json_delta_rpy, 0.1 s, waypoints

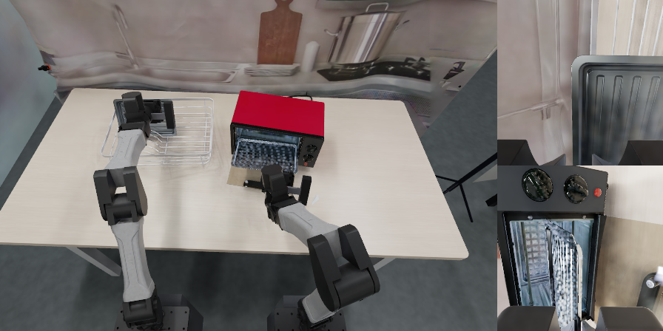R 442 -97 127, 88 -15 -46, -46 5 -89, 7. L 682 366 175, 92 5 -40, -40 -2 -92, 30. Camera -80 -25 892, 57 -2 -82, 1 -100 3

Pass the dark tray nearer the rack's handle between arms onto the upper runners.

{"right": {"position": {"x": 24.4, "y": -1.2, "z": 7.6}, "rotation": {"roll": 0.3, "pitch": -2.2, "yaw": 0.7}, "grip": 0.00}, "left": {"position": {"x": -0.3, "y": 0.1, "z": 1.0}, "rotation": {"roll": 0.1, "pitch": -0.3, "yaw": 0.0}}}
